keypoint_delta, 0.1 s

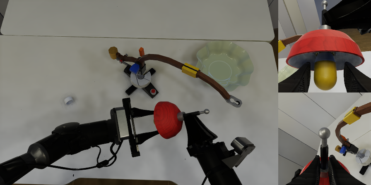R 124 540 149, -37 9 93, 60 78 17, 8. L 48 585 158, 98 8 20, 18 24 -95, 39. Camera 863, 0 93 38, 100 0 0

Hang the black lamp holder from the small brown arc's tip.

R500500500505506501495494499 L497500500502502496500501505
